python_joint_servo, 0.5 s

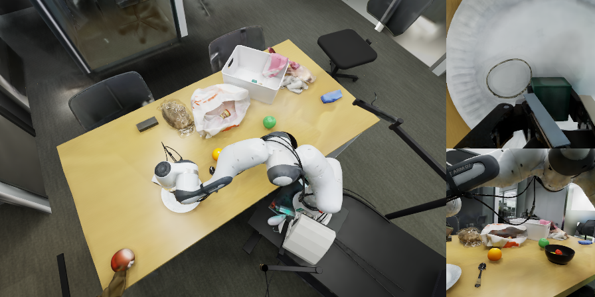R joints 26 39 15 -84 -13 122 -19, 571 431 22, 1 0 -100, -89 46 0, 37. Camera 175 538 1194, 28 -35 -89, -78 -63 0
arm.servo_j([0.449, 0.677, 0.256, -1.472, -0.223, 2.133, -0.337])
arm.gripper.move(0.037)

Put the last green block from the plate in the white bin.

arm.servo_j([0.445, 0.632, 0.264, -1.456, -0.207, 2.066, -0.346])
arm.gripper.move(0.000)
